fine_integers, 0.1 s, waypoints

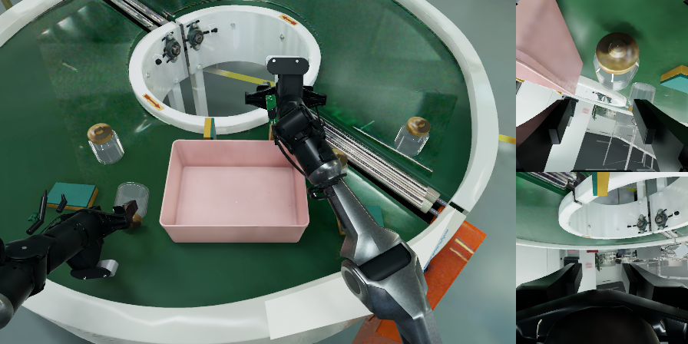R 634 -60 221, 91 5 -41, -3 100 5, 49. L 386 282 113, 77 -21 -60, 2 95 -30, 71. Camera 16 5 756, 58 -2 -81, -1 -100 2
63427,-6021,22114,-53,19899,673,4898,38597,28153,11338,-1366,22324,-3592,7080

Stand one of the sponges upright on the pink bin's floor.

63567,-5822,18823,-31,19898,645,4831,38583,28129,11349,-1291,22292,-3621,7080
